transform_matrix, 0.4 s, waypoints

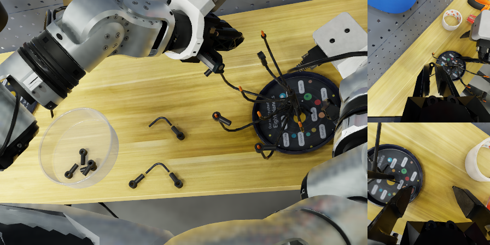R 332 -162 16, 42 24 -87, 59 -80 7, 82. L 357 -16 120, 43 -38 -82, -66 -75 1, 10. Camera -15 -215 697, 37 37 -85, 15 -93 -33
right matrix: 0.685 0.593 0.423 0.332 0.546 -0.803 0.240 -0.162 0.482 0.066 -0.873 0.016; gripper: 0.082
left matrix: 0.616 -0.659 0.432 0.357 -0.535 -0.752 -0.384 -0.016 0.578 0.005 -0.816 0.120; gripper: 0.010

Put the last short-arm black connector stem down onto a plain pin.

right matrix: 0.697 0.586 0.412 0.329 0.544 -0.808 0.228 -0.164 0.467 0.065 -0.882 0.014
left matrix: 0.585 -0.688 0.430 0.364 -0.564 -0.726 -0.394 -0.031 0.583 -0.012 -0.812 0.124; gripper: 0.004
